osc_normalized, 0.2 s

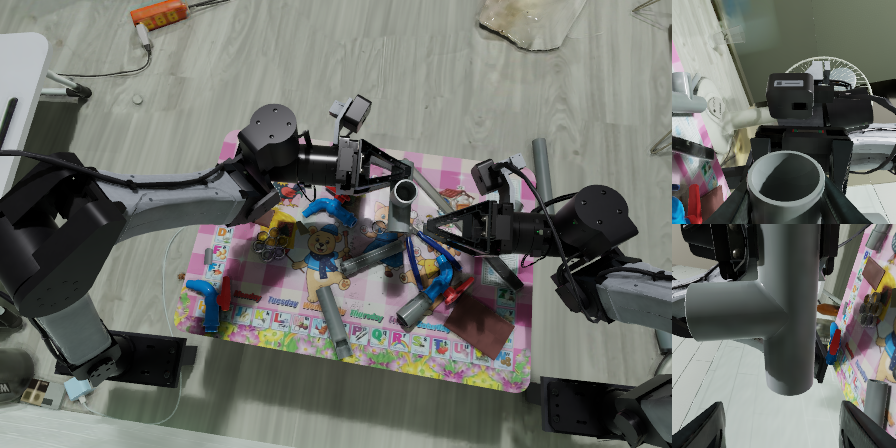R 223 -91 167, 0 100 -4, 18 -4 -98, 57. L 298 -36 174, 1 -100 -6, -19 -6 98, 30. Camera 53 2 726, 28 8 -96, 10 -99 -5

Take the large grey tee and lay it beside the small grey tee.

[0.000, 0.003, 0.003, 0.000, 0.000, 0.000, -0.17, 0.001, 0.000, 0.004, -0.005, -0.003, -0.003, 0.98]
